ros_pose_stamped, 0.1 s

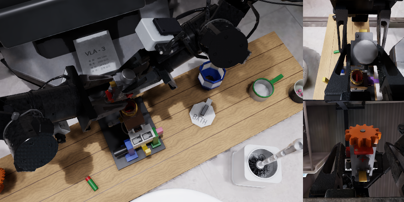R 213 5 418, -10 89 -45, -99 -12 -1, 50. L 213 32 445, 10 -93 -35, -99 -11 1, 29. Camera 427 4 912, -33 12 -94, 34 94 0
right_pose: {position: {x: 0.2125, y: 0.0049, z: 0.4182}, orientation: {x: -0.638, y: 0.565, z: 0.389, w: 0.350}}
right_gripper: {position: 0.0504}
left_pose: {position: {x: 0.2131, y: 0.0321, z: 0.4448}, orientation: {x: 0.613, y: -0.545, z: 0.425, w: 0.382}}
left_gripper: {position: 0.0290}

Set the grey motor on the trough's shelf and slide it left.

right_pose: {position: {x: 0.2130, y: 0.0103, z: 0.4157}, orientation: {x: -0.637, y: 0.564, z: 0.390, w: 0.352}}
right_gripper: {position: 0.0105}
left_pose: {position: {x: 0.2130, y: 0.0322, z: 0.4446}, orientation: {x: 0.614, y: -0.545, z: 0.425, w: 0.381}}
left_gripper: {position: 0.0000}
